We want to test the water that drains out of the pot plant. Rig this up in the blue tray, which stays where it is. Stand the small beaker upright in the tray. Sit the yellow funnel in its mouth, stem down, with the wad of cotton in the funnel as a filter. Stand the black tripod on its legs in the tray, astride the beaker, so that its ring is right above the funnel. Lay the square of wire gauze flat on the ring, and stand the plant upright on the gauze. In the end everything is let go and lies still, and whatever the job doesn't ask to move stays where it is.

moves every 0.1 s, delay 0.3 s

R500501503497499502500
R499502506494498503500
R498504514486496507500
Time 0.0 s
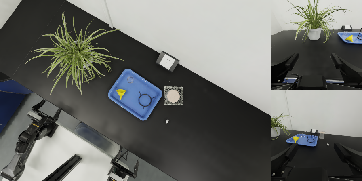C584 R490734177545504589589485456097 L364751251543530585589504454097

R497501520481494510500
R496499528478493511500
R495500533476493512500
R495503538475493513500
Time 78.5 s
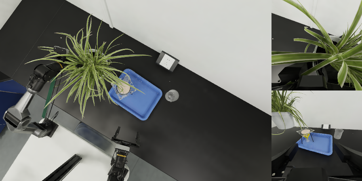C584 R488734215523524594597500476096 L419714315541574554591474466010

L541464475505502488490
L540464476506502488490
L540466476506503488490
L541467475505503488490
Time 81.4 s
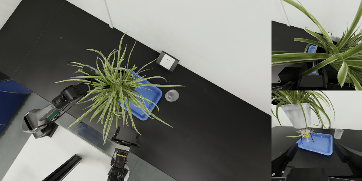C584 R488734215523524594597500476096 L459708289555567550582467454010

L502508501
L503512501498500501490
L504521501497500502490
L504527501496500502490
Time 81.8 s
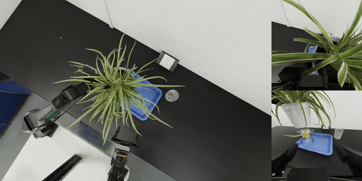C584 R488734215523524594597500476096 L459707290555566551582468453010

L504525501497500502490
L503526501497500502490
L502523501
L502522500
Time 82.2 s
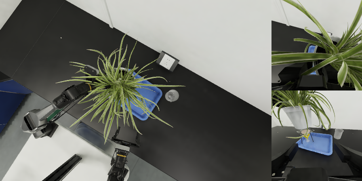C584 R488734215523524594597500476096 L460711290554567550583468454010

L501516500
L500511500
L499508500
L499506499
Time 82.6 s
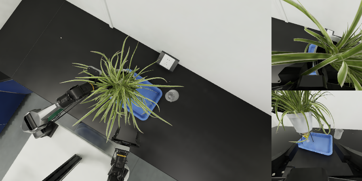C584 R488734215523524594597500476096 L460719290553569549583468454010

L498507499
L498507499
L498505499
L498504499
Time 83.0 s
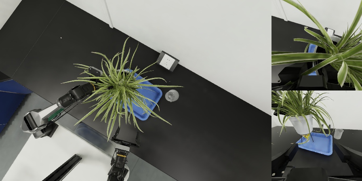C584 R488734215523524594597500476096 L461722290553569548583468454010

L498506499
L498505499
L498505499
L498505499
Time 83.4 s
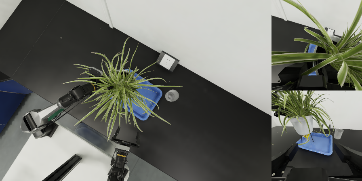C584 R488734215523524594597500476096 L461723290554569549583467454010

L498505499
L498505499
L498504499
L498504499
L498504499
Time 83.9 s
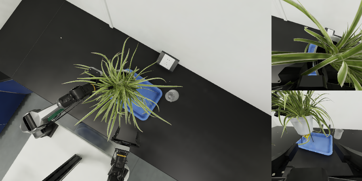C584 R488734215523524594597500476096 L461723290554568549583467454010

L498504499
L499504499
L499503500
L499503500
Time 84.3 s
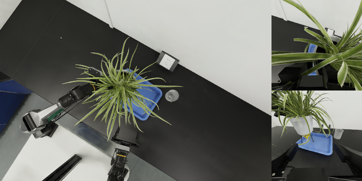C584 R488734215523524594597500476096 L461723290554568549583467455010

L500503500
L500503500
L499503500
L500502500
L500502500
L499502500
L500502500
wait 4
L500501500500500501526
L500501500500500500526
L499503500500500501520
L499510500
L499513500498500503500
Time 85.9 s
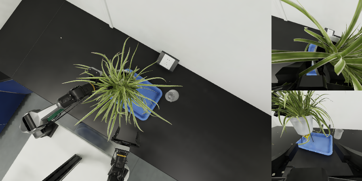C584 R488734215523524594597500476096 L461721290555567549582466454024

L499513500498500503500
L499512500499500503500
L496508497499500503500
L494503495
L486493489
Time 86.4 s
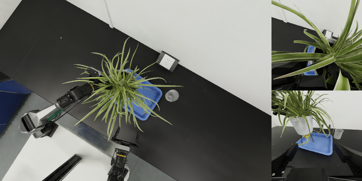C584 R488734215523524594597500476096 L461720290556566550582465454035

L479482484
L472480481502502500505
L468484481504504500505
L466496483508507500510
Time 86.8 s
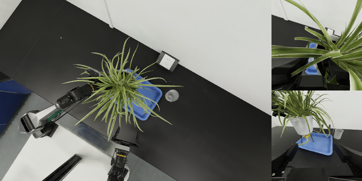C584 R488734215523524594597500476096 L459721288554568549583466455035

L467505486511509499508
L466511488512510498512
L465513489513509497509
L464514490515508496513
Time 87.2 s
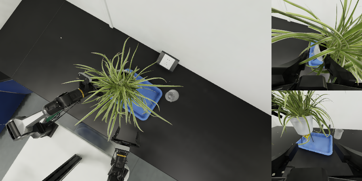C584 R488734215523524594597500476096 L448717280557567548580469449045

L464515489515508495509
L462517489517508495514
L461518489518507495510
L460520488519505494515
